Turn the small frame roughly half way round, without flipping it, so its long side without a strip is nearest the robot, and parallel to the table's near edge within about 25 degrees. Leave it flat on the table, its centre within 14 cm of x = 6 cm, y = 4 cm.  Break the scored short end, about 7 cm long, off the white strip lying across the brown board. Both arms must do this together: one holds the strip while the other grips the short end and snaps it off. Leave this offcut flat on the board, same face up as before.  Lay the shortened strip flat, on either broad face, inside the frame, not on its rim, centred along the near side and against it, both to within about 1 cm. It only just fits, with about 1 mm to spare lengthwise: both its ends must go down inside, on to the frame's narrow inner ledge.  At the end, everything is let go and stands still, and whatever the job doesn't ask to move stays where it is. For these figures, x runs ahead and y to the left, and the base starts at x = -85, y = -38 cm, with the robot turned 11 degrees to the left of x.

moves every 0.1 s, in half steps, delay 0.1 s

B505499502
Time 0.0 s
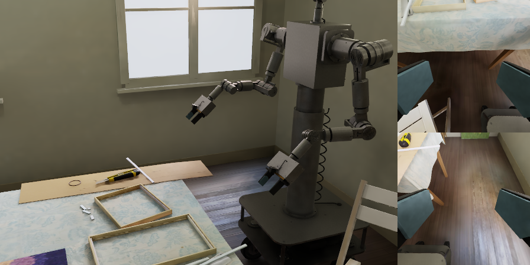C521 R489689805432569474466501594082e596649850 L570702621432569474467504594082e681652656 E500545

R503504499 L496496501 B510498501
R503504499 L496496501 B514496500
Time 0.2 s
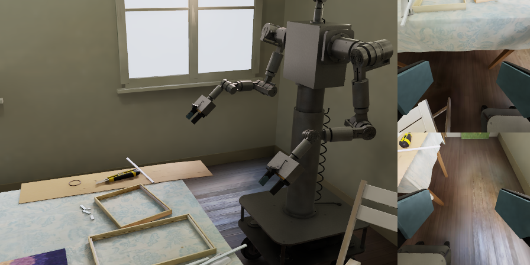C521 R489689804432569474466501594082e595649849 L570702621432569474467503594082e681652656 E500545

B517495500
B518495500
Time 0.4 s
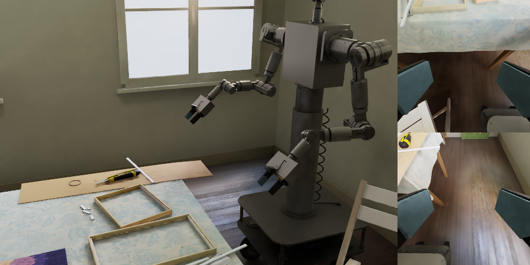C521 R487689804432569474466501594082e593649849 L569702620432569474467503594082e679652656 E500545

B519495500
B519495500
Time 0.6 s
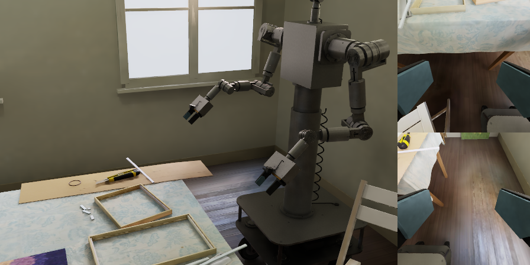C521 R485689804432569474466501594082e591649849 L566702620432569474467503594082e677652656 E500545

B519494500
B519494500
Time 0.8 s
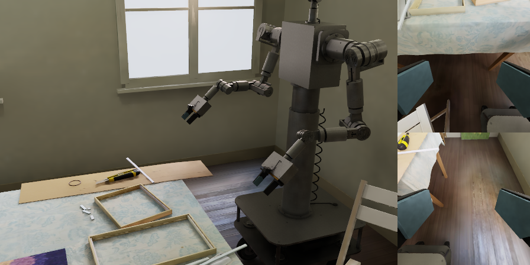C521 R482689804432569474466501594082e588649849 L564702620432569474467503594082e674652655 E500545

B519494500
B518495500
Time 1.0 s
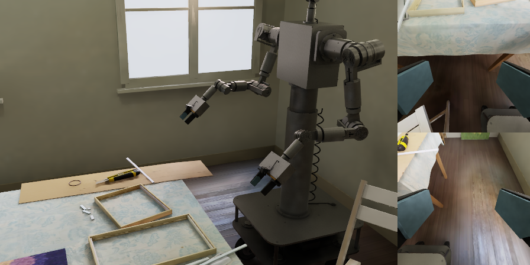C521 R480689804432569474466501594082e586649849 L561702620432569474467503594082e672652655 E500545

B518495500
B518495500
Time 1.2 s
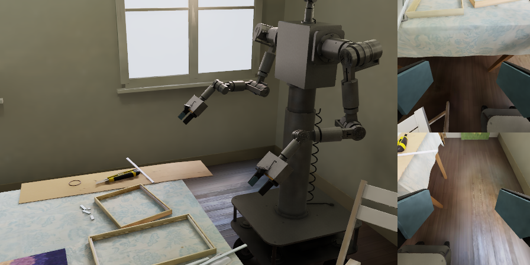C521 R477689803432569474466501594082e583649848 L559702619432569474467503594082e669652655 E500545

B519494500
B519494500
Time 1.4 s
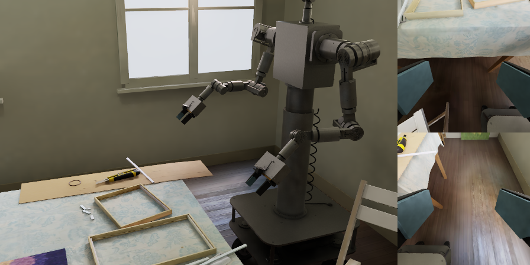C521 R475689803432569474466501594082e581649848 L556702619432569474467503594082e667652655 E500545

B519494500
B519495500
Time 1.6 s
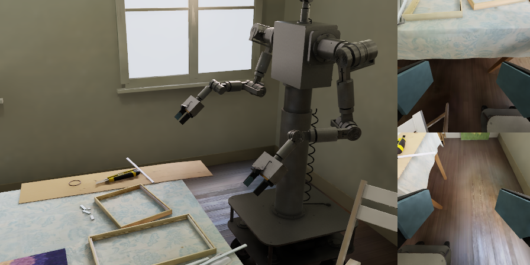C521 R472689803432569474466501594082e578649848 L554702619432569474467503594082e664652654 E500545

B518495500
B518495501
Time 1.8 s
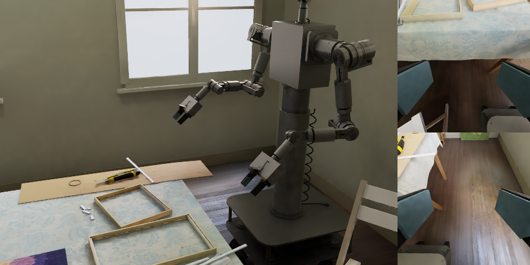C521 R469689803432569474466501594082e576649848 L551702619432569474467503594082e662652654 E500545

B518495500
B519494500
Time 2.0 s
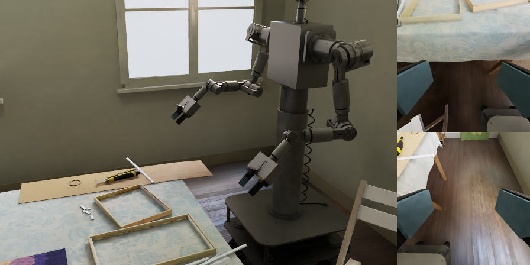C521 R467689802432569474466501594082e573649847 L549702618432569474467503594082e659652654 E500545

B519494500
B519494500
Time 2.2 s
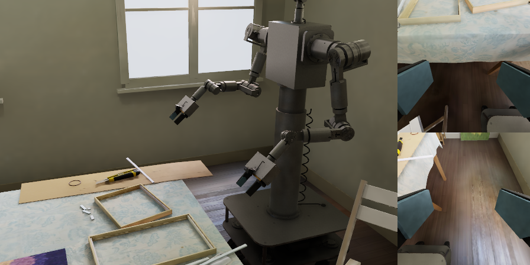C521 R464689802432569474466501594082e571649847 L546702618432569474467503594082e657652654 E500545

B519495500
B519495500
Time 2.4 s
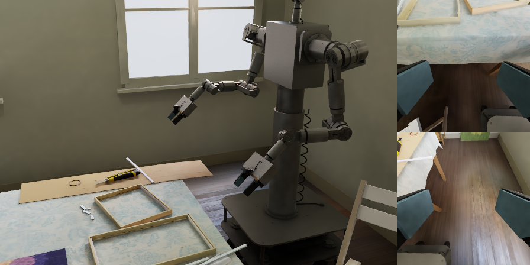C521 R461689802432569474466501594082e568649847 L543702618432569474467503594082e653652653 E500545

B518495500
B518494500
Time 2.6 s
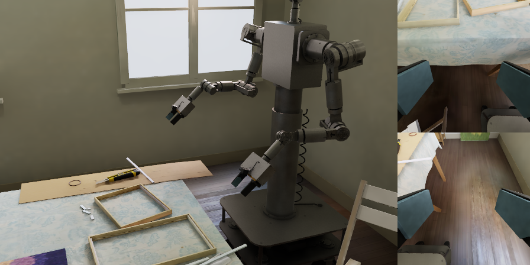C521 R459689802432569474466501594082e566649847 L541702618432569474467503594082e651652653 E500545

B518494500
B519494500
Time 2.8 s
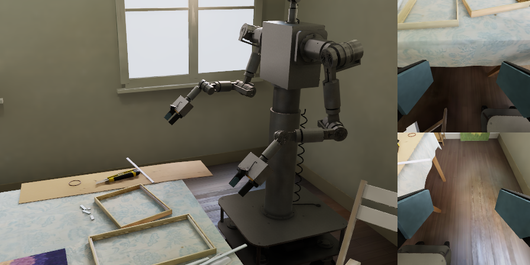C521 R457689801432569474466501594082e563649846 L538702618432569474467503594082e649652653 E500545

B519495500
B519495500
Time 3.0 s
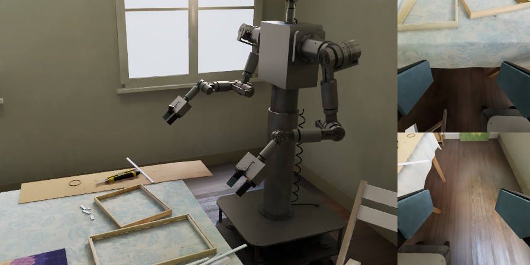C521 R454689801432569474466501594082e561649846 L536702617432569474467503594082e646652653 E500545

B519495500
B518495500
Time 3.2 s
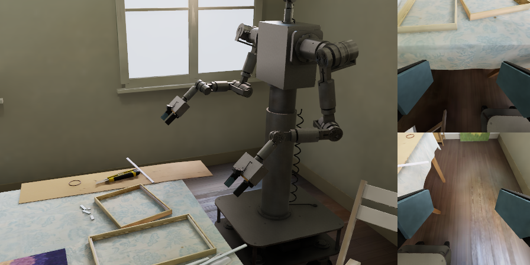C521 R451689801432569474466501594082e557649846 L533702617432569474467503594082e643652652 E500545

B518494500
B518494500
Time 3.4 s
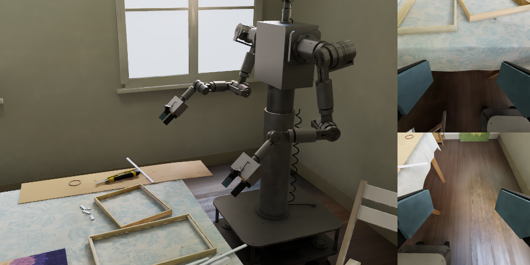C521 R449689801432569474466501594082e556649846 L531702617432569474467503594082e641652652 E500545

B519494500
B519495500
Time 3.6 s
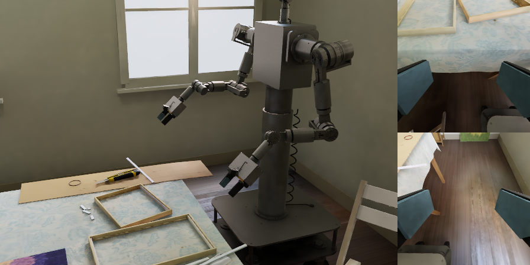C521 R447689800432569474466501594082e553649846 L528702617432569474467503594082e639652652 E500545

B519495500
B519495500
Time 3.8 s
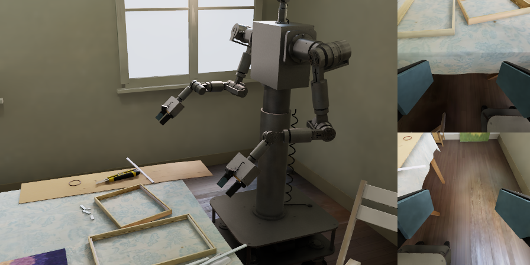C521 R444689800432569474466501594082e550649845 L525702616432569474467503594082e636652652 E500545

B518494500
B518494500
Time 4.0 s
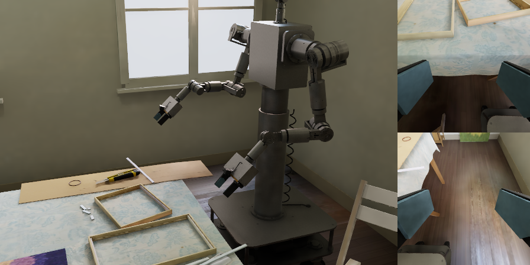C521 R442689800432569474466501594082e548649845 L523702616432569474467503594082e634652651 E500545

B518494500
B519495500
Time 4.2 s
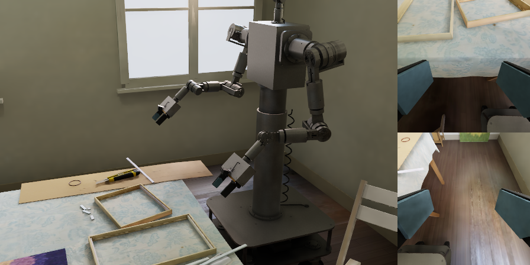C521 R439689800432569474466501594082e545649845 L520702616432569474467503594082e631652651 E500545

B519495500
B519495500
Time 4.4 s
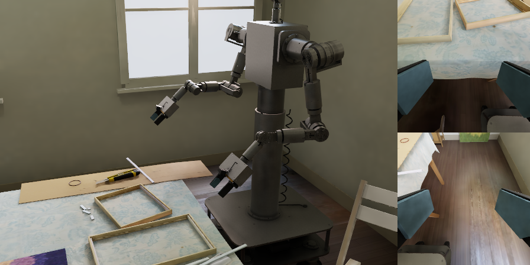C521 R437689800432569474466501594082e543649845 L518702616432569474467503594082e629652651 E500545

B519495500
B518494500
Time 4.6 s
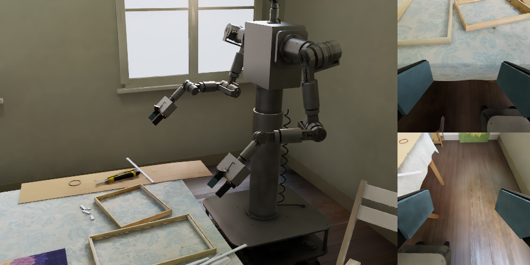C521 R434689799432569474466501594082e540649844 L516702615432569474467503594082e626652651 E500545

B518494500
B518494500
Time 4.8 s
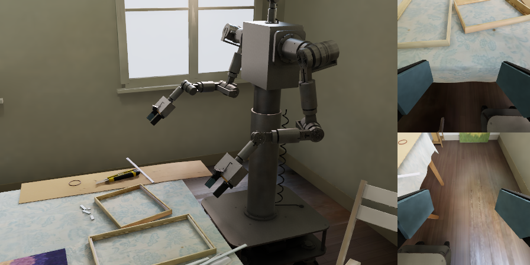C521 R432689799432569474466501594082e538649844 L513702615432569474467503594082e624652651 E500545

B519495500
B519495500
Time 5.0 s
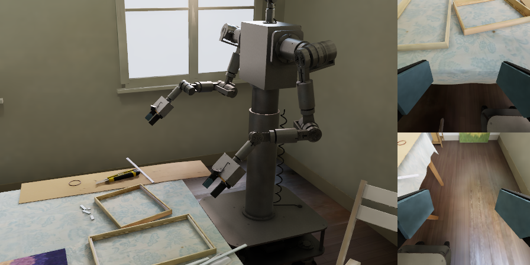C521 R429689799432569474466501594082e535649844 L511702615432569474467503594082e621652650 E500545

B519495500
B519495500
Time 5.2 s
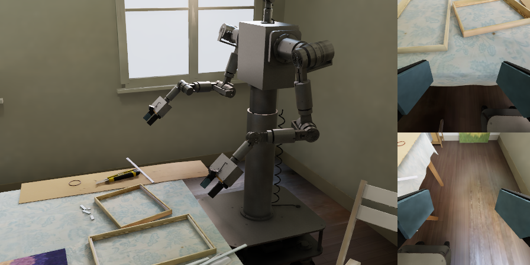C521 R426689799432569474466501594082e533649844 L508702615432569474467503594082e619652650 E500545

B518494500
B518494500
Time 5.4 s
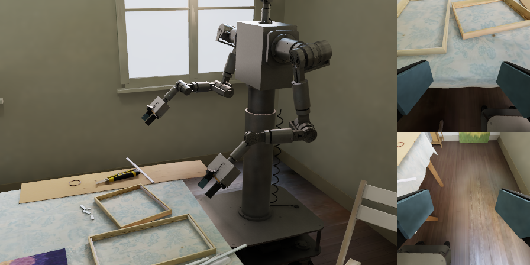C521 R424689798432569474466501594082e530649843 L506702614432569474467503594082e616652650 E500545

B518494500
B519495500
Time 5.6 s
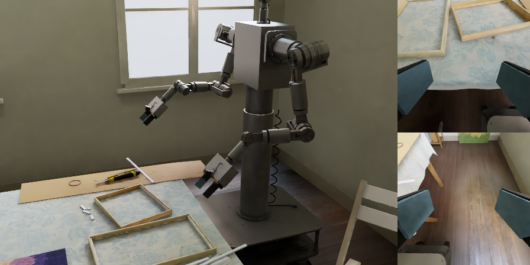C521 R421689798432569474466501594082e527649843 L502702614432569474467503594082e613652650 E500545

B519495500
B519495500
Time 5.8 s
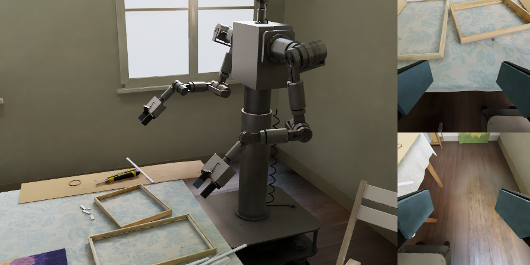C521 R419689798432569474466501594082e525649843 L501702614432569474467503594082e611652649 E500545

B519495500
B519494500
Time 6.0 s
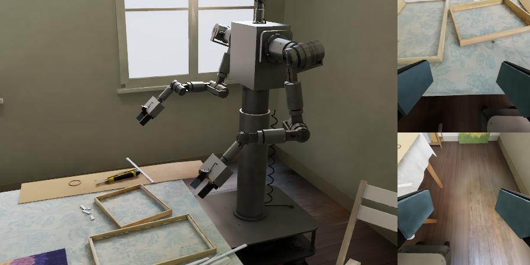C521 R416689798432569474466501594082e523649843 L498702614432569474467503594082e609652649 E500545

B518494500
B518494500
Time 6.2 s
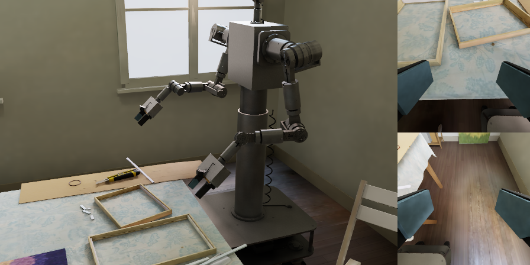C521 R414689797432569474466501594082e520649842 L495702613432569474467503594082e606652649 E500545

B518495500
B519495500
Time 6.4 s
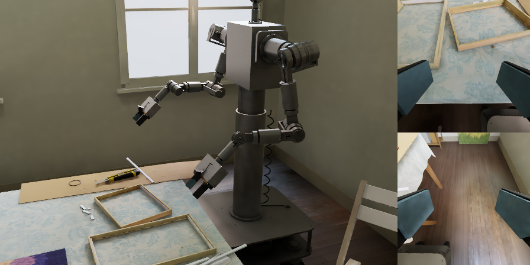C521 R411689797432569474466501594082e517649842 L492702613432569474467503594082e603652649 E500545

B519495500
B519494500
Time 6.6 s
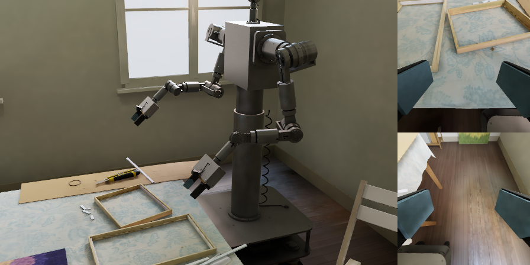C521 R409689797432569474466501594082e515649842 L490702613432569474467503594082e601652648 E500545

B519494500
B518494500
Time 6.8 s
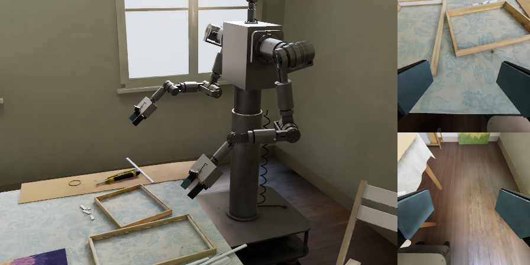C521 R406689797432569474466501594082e512649842 L487702613432569474467503594082e598652648 E500545

B518495500
B518495500
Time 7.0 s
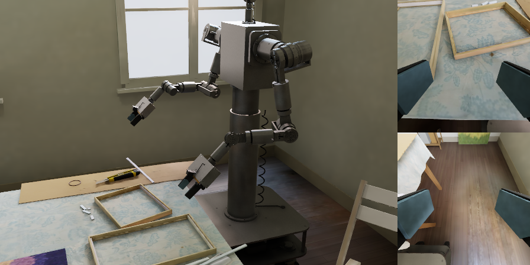C521 R404689796432569474466501594082e510649842 L485702613432569474467503594082e596652648 E500545

B519495500
B519495500
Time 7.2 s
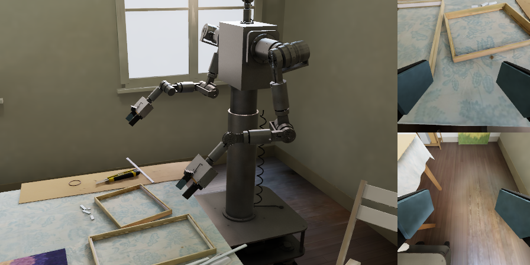C521 R401689796432569474466501594082e508649841 L483702612432569474467503594082e593652648 E500545

B519494500
B519494500
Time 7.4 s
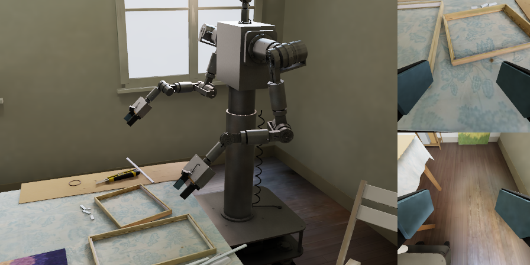C521 R399689796432569474466501594082e505649841 L480702612432569474467503594082e591652648 E500545

B518494500
B518495500
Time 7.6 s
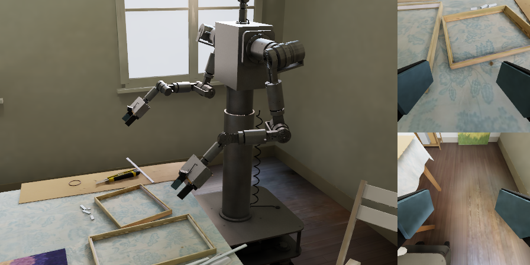C521 R396689796432569474466501594082e503649841 L478702612432569474467503594082e588652647 E500545

B518495500
B519495500
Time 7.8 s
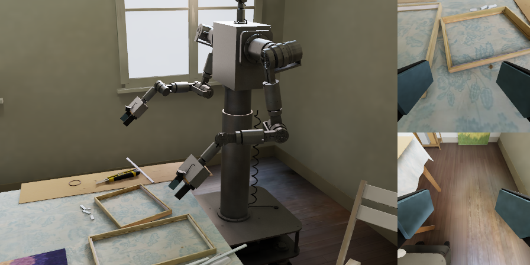C521 R393689795432569474466501594082e499649841 L475702612432569474467503594082e585652647 E500545

B519494500
B519494500
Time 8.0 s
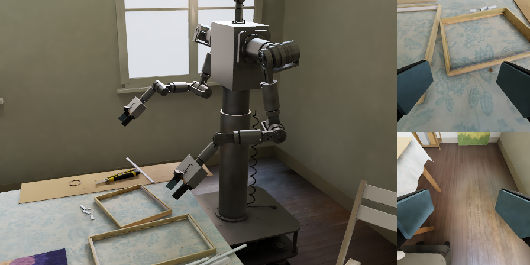C521 R391689795432569474466501594082e498649840 L473702611432569474467503594082e583652647 E500545

B519494500
B519495500
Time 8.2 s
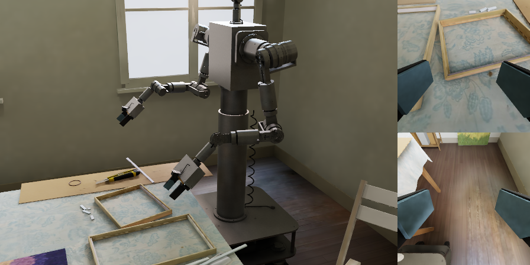C521 R388689795432569474466501594082e494649840 L470702611432569474467503594082e580652647 E500545

B518495500
B518495500
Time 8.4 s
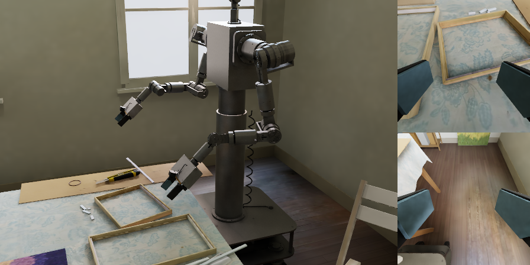C521 R386689795432569474466501594082e492649840 L468702611432569474467503594082e578652646 E500545

B518495500
B519494500
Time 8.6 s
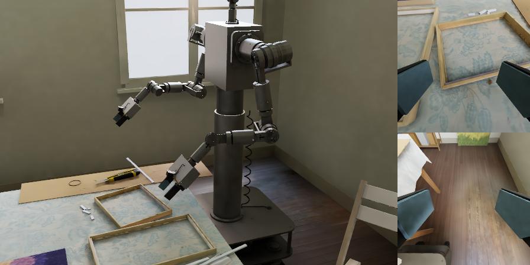C521 R384689795432569474466501594082e490649840 L465702611432569474467503594082e576652646 E500545

B519494500
B519494500
